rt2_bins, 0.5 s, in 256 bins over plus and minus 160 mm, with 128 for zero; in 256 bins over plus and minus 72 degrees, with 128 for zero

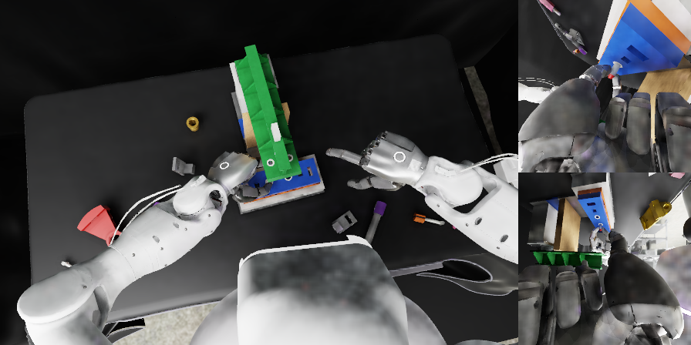R 389 -161 212, 28 52 -81, -68 -49 -55, 75, tips -54 -54 198, -51 -144 199, -22 -78 94, -2 -80 88, 17 -86 79. L 404 -6 90, -9 -61 -79, 98 -21 5, 9, tips -47 87 186, -47 106 188, -27 82 91, -7 83 86, 12 89 76. Camera 188 52 1101, 23 -3 -97, -13 -99 0

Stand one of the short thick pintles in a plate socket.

0 128 128 128 128 128 128 45 128 128 128 128 128 128 128 128 128 128 128 128 128 128 128 128 128 125 128 128 128 252 128 128 128 128 128 128 128 128 128 128 128 128 128 128 128
